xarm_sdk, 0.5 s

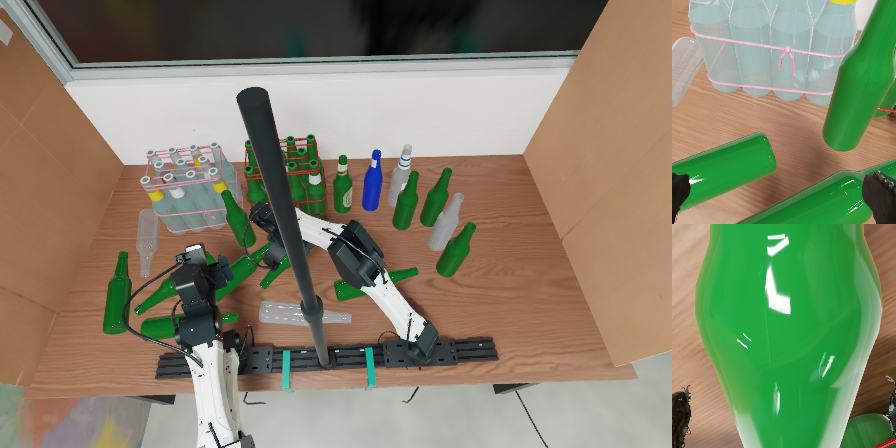R 339 102 59, 24 -4 -97, 59 80 11, 91. L 215 319 212, 86 28 -43, 30 -95 -1, 90. Camera -200 -23 1008, 55 -1 -84, -4 -100 -1
right.set_servo_cartesian([339.0, 102.5, 59.4, 173.4, 12.1, 141.9])
right.set_gripper_position(835)
left.set_servo_cartesian([215.4, 319.1, 211.5, -178.4, -64.7, 16.2])
left.set_gripper_position(832)

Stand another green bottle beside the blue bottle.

right.set_servo_cartesian([343.6, 93.7, 33.2, 174.5, 12.1, 141.9])
right.set_gripper_position(834)
left.set_servo_cartesian([215.3, 319.1, 211.5, -178.4, -64.6, 16.2])
left.set_gripper_position(838)
